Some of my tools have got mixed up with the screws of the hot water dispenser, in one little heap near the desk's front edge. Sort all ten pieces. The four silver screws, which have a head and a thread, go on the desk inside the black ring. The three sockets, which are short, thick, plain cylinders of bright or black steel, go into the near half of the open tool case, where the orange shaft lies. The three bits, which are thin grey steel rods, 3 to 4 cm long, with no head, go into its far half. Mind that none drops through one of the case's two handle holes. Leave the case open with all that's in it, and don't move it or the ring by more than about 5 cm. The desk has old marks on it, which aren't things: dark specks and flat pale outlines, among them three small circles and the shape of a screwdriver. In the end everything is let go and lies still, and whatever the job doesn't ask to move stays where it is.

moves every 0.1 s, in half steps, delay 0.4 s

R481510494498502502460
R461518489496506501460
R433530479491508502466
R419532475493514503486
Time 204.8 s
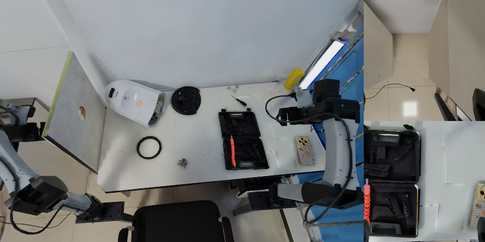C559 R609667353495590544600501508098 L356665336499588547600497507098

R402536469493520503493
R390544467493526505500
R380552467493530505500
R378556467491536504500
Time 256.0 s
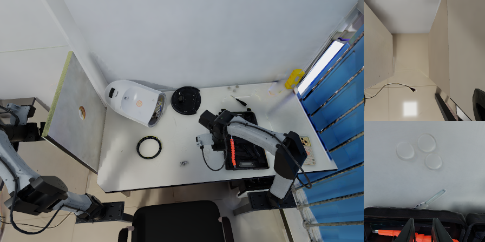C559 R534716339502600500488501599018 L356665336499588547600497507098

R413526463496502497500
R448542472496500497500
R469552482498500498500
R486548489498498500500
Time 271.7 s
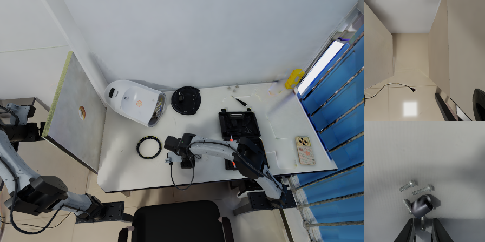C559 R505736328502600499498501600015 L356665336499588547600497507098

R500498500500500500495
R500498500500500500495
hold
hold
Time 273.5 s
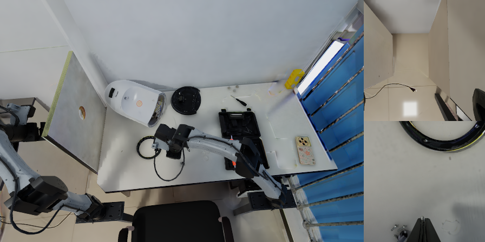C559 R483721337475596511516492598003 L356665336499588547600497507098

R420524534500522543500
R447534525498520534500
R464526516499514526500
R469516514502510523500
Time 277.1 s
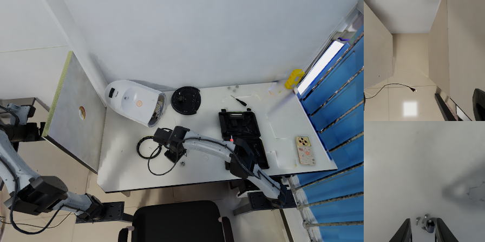C559 R494727330497600502567501574023 L356665336499588547600497507098

R503476496502508502500
R507476493
R509474494
R511474494
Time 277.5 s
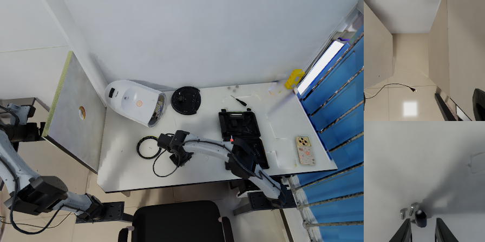C559 R498733329503600499576498565023 L356665336499588547600497507098

R511474494
R509474494
R507476493
R507476495
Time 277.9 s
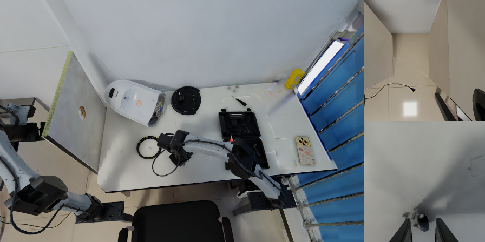C559 R497733329502600499577499564023 L356665336499588547600497507098

R505482497
R502492500
hold
R500504500
R500504502
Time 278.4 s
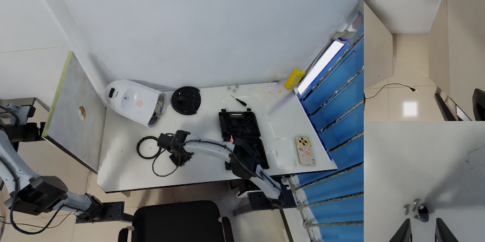C559 R498730328502600500577499564023 L356665336499588547600497507098

R500504502
R500504502
R500504502
R498504502
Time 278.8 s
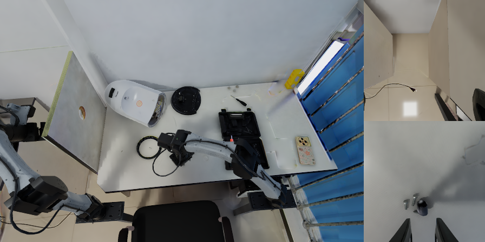C559 R498729328502600500577499564023 L356665336499588547600497507098

R500504502
R500504502
R498504502
R500512502
R500520502
R500524500
R502528498
R502528500
R500528500
R500528502
R500524500
R502520500
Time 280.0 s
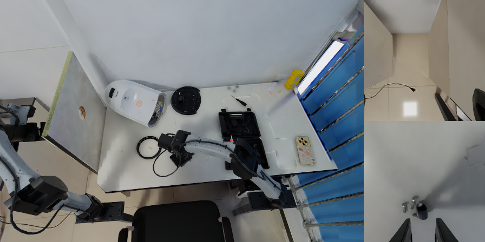C559 R499731327503600499577499564023 L356665336499588547600497507098

R502516500
R502516500
R502516498
R502514498
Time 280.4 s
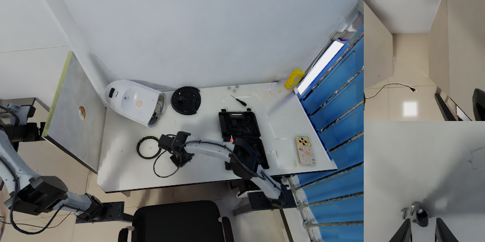C559 R499733328502600500577499564023 L356665336499588547600497507098

R502512498
R502510500
R502508500
R502508498
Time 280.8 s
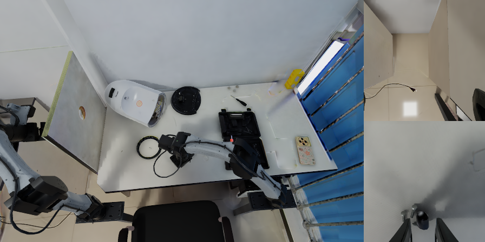C559 R499734328502600500577499564023 L356665336499588547600497507098

R502506498
R502504498
hold
hold
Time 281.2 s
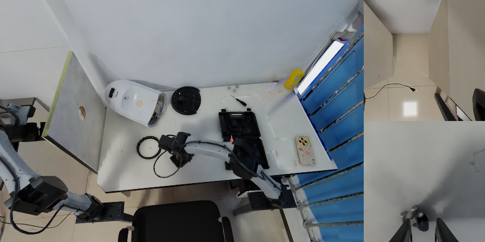C559 R499734328502600500577499564023 L356665336499588547600497507098

hold
R500500500500500500495
R500500500500500500495
R500500500500500500495
R500500500500500500495
R500500500500500500495
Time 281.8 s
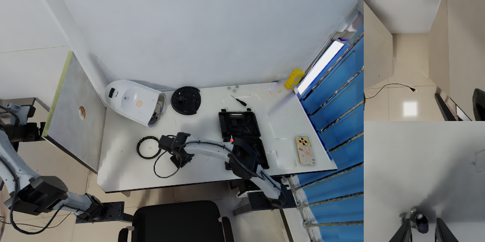C559 R499735327502600499577499564022 L356665336499588547600497507098

R500500500500500500495
R500500500500500500495
R500500500500500500495
R500500500500500500495
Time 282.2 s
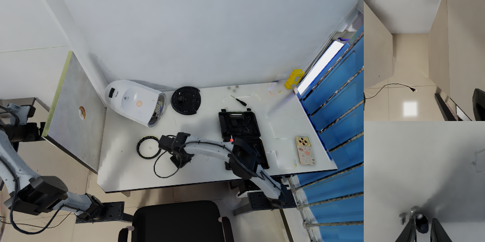C559 R499735327502600499577499564015 L356665336499588547600497507098

R500500500500500500495
R500478500500500500495
R500454500500500500508
R500418502500494502500
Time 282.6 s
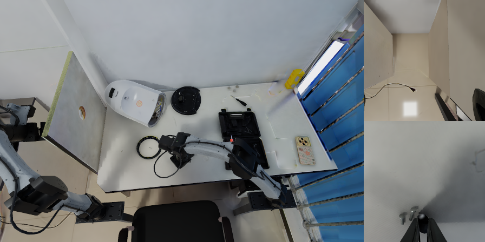C559 R499735327502600499577499564010 L356665336499588547600497507098

R500386502502490502500
R543382510500482500500
R589390515498476498500
R642422523499472496500
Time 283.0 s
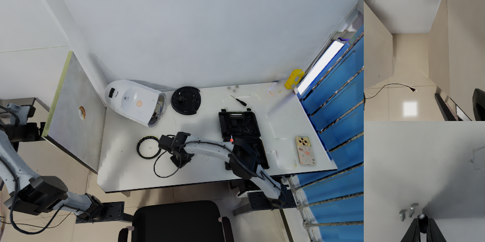C559 R498731328502600500576499564010 L356665336499588547600497507098

R666432537500470500500
R664444545504466509500
R647456552508462514500
R639466552508458514500
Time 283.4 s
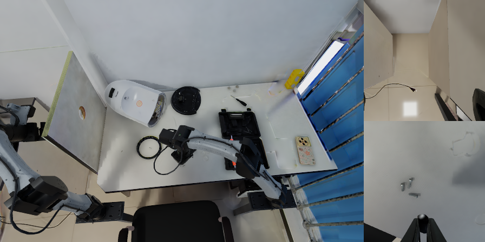C559 R504721329503600498571499570010 L356665336499588547600497507098

R639472552508456514500
R641474551510454512500
R644474547510452512500
R632482545510452510500
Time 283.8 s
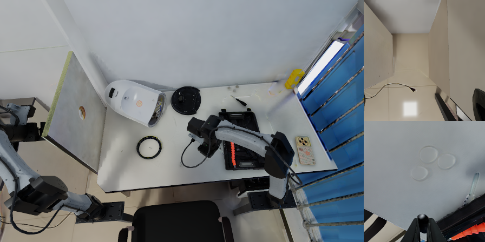C559 R534716334506600495564500577010 L356665336499588547600497507098

R624492542511452508500
R590524531509452506500
R559548523509454506500
R523556517511458506500
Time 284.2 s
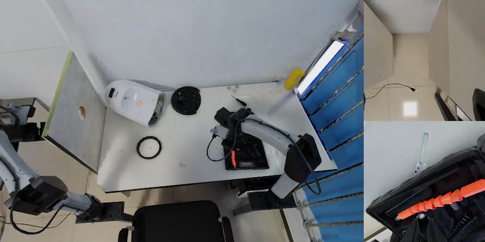C559 R559715342504600494552503585010 L356665336499588547600497507098

R503552519513462507500
R494538523513474507500
R494530523511484506500
R496516520509492504500
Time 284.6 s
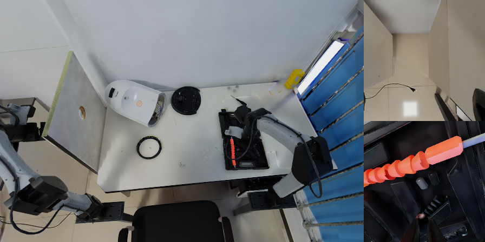C559 R575722344503600493537505593010 L356665336499588547600497507098

R499504514507496503500
R500496512506498503500
R500494508
R501494504
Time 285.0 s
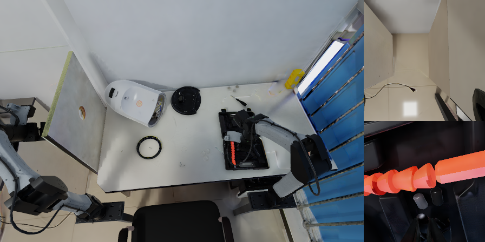C559 R575730345502600496525503597010 L356665336499588547600497507098

R501494504
R501494504
R501494504
R500494502
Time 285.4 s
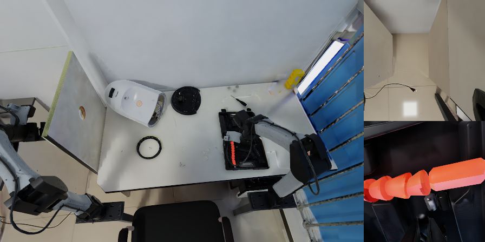C559 R575731346501600498524502597010 L356665336499588547600497507098

R498494502
R498494502
R498494502
R498494502
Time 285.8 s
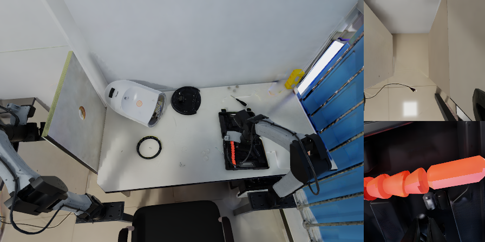C559 R575731346501600498524502597010 L356665336499588547600497507098

R498494502
R498494502
R498494502502500500514
R498494502502500500508
R500472502
R500452502
R490420498500494500500
R486402489498488500500
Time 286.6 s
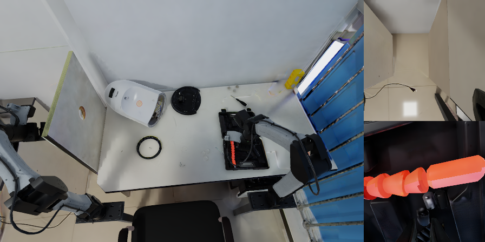C559 R575730347501600498524501597021 L356665336499588547600497507098

R443422469494482497500
R404450447491476494500
R369490431489474494500
R360514433489480492500
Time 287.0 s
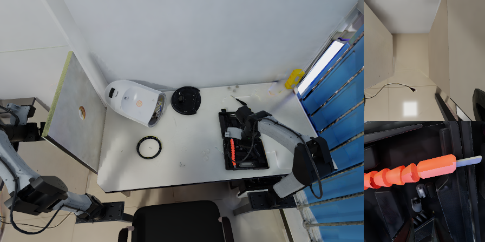C559 R574719350499600502523498597018 L356665336499588547600497507098

R358530443489484492500
R353530450491484492500
R350526454495484493500
R350524454497482495500
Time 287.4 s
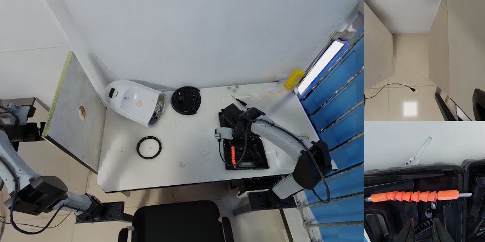C559 R553711342498600503504497600018 L356665336499588547600497507098

R358526453495482493500
R368530455496482491500
R388542459496482491500
R406554460496480489500
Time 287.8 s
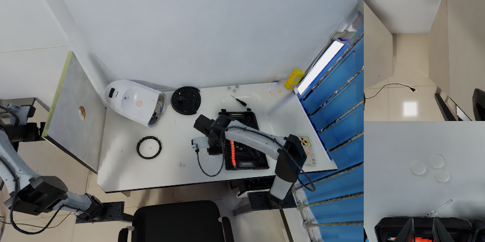C559 R530713335498600501490498600018 L356665336499588547600497507098

R445574469494480487500
R469588480496480487500
R494588489496480489500
R499582494498478491500
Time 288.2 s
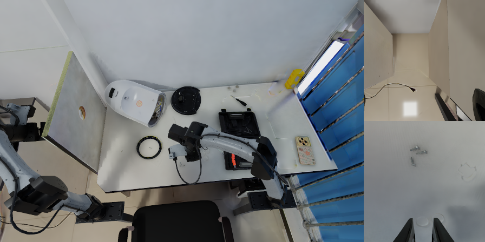C559 R504715328496600502476497597018 L356665336499588547600497507098

R498566500499484494500
R496552499499490496500
R498542500499494494500
R502540498497496493500
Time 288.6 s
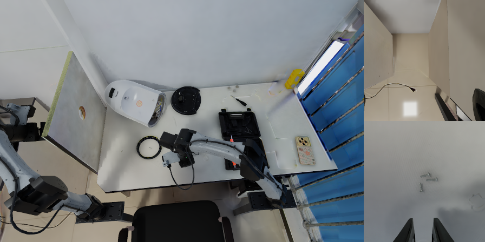C559 R501722325499600500468500595018 L356665336499588547600497507098

R505540497498496491500
R505540497498498491500
R505536497497498493500
R505524497
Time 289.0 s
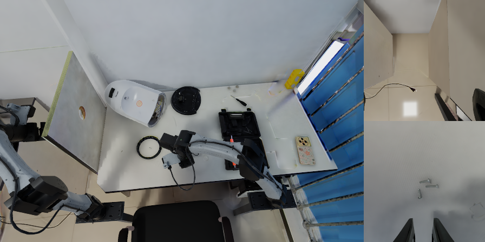C559 R500724326499600501463499593018 L356665336499588547600497507098

R500508498
hold
hold
hold
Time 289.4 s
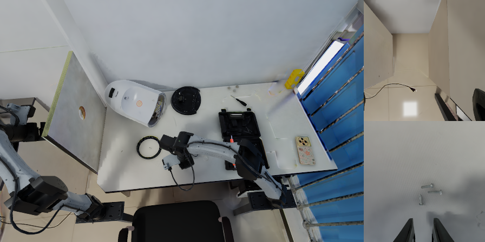C559 R501730325502600499462502593018 L356665336499588547600497507098

hold
hold
R500508498
R501516496
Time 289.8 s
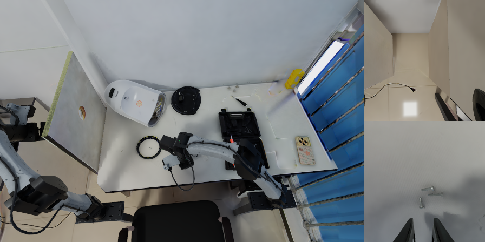C559 R501730326501600499462501593018 L356665336499588547600497507098

R501518496
R501520496
R498518498
R500522498
R502520498
R503522496
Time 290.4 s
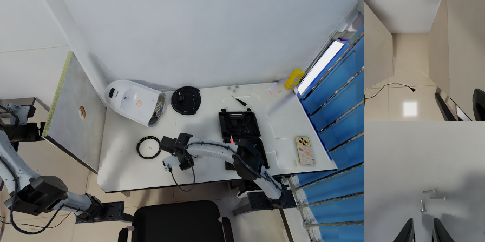C559 R501732325502600499462501593018 L356665336499588547600497507098

R503524496
R503522496
R502516498
R502512498
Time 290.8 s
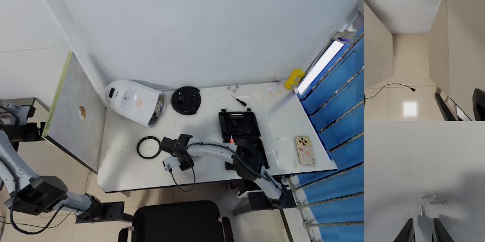C559 R501734325501600500462501592018 L356665336499588547600497507098

R503508496
R503508496
R505508497
R505508497
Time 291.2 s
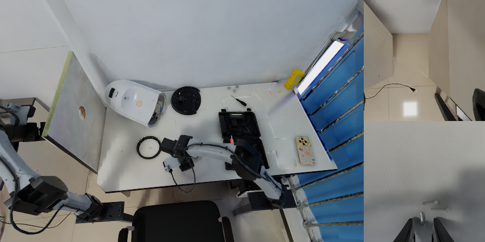C559 R501735325501600500462501592018 L356665336499588547600497507098

R505506497
hold
hold
hold
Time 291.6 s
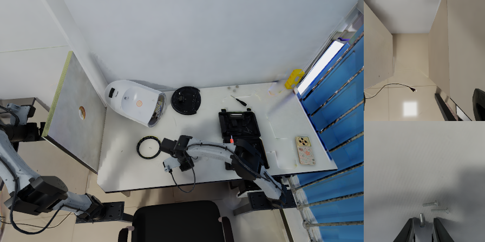C559 R501736325501600499462501592018 L356665336499588547600497507098

hold
R498500500500500500495
R498500500500500500495
R500498500500500500495
R500500500500500500495
R498498500500502500495
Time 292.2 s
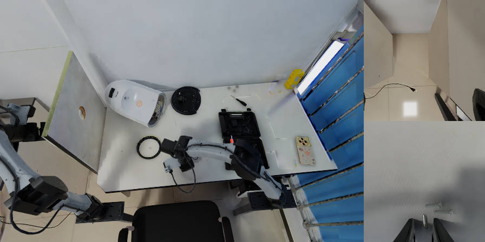C559 R501736325502600499462501592016 L356665336499588547600497507098

R498498502500502500495
R498498502500502500495
hold
hold
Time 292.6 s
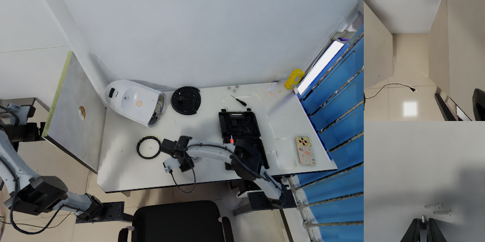C559 R501736325501600500462501592009 L356665336499588547600497507098

hold
R500476500
R500454500500500500508
R498422502501510504500
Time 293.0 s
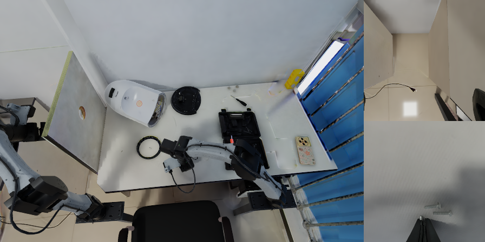C559 R501736325501600500462501593003 L356665336499588547600497507098

R495398503503520507500
R462400519507532520500
R426406537510542532500
R390436555512548547500
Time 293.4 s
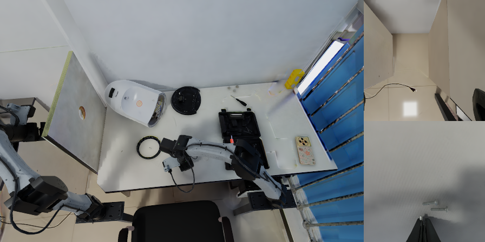C559 R500734325501600500463501593003 L356665336499588547600497507098

R374476564510552555500
R365506570507554558500
R349506577506556566500
R342492582504556574500
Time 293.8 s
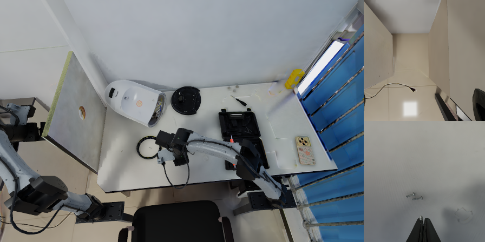C559 R491719329489599505477493597003 L356665336499588547600497507098

R342476584502556578500
R368488575497552571500
R387504568492548562500
R427522551489544549500
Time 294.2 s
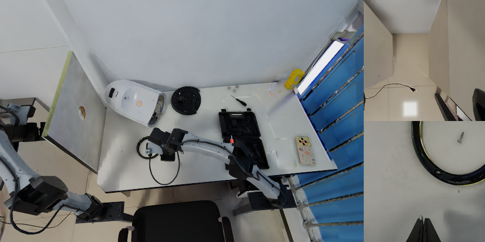C559 R473723336469594513504488599003 L356665336499588547600497507098

R452528540486540540500
R470518531492528531500
R474506530499518526500
R476490528504510523500
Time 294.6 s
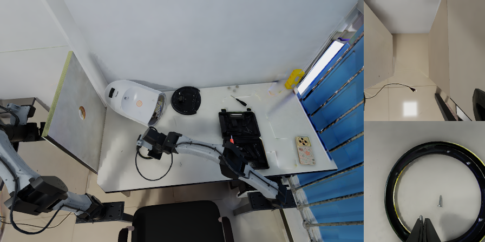C559 R455730344449583521532496595003 L356665336499588547600497507098

R481484527505506519500
R487484524504506513500
R492486523504504511500
R494486523504504509500
